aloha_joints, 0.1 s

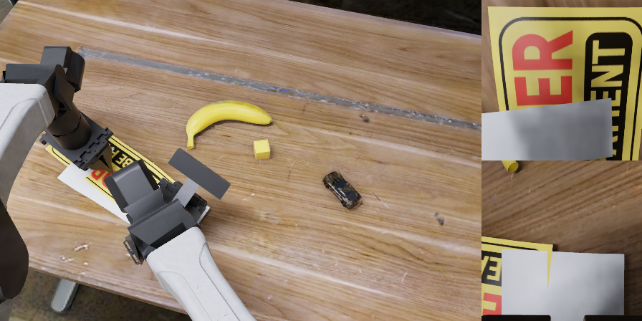R joints 49 150 133 -44 19 65, 412 192 16, 54 13 -83, -26 -91 -32, 0. L joints 13 147 132 -67 0 -54, 498 326 16, 14 2 -99, 91 -39 12, 0. Camera 161 -11 750, 49 13 -86, 25 -97 0
[0.226, 2.564, 2.304, -1.169, 0.007, -0.944, 0.00, 0.848, 2.614, 2.319, -0.770, 0.326, 1.129, 0.00]

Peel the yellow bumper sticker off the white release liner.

[0.248, 2.579, 2.254, -1.104, 0.006, -0.922, 0.00, 0.847, 2.660, 2.312, -0.726, 0.325, 1.127, 0.00]
